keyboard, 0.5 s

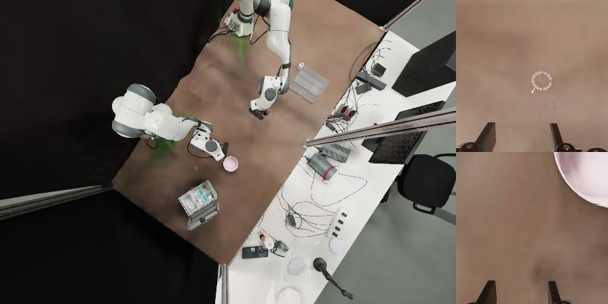R -96 1230 62, 0 100 0, -20 0 -98, 51. L 240 1225 363, -1 100 1, -81 -1 59, 54. Camera 1294, 0 100 3, 100 0 0

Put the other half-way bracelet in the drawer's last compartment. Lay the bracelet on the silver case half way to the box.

R> a54 s50 x1 L> a39 f9 s17 e1 x1
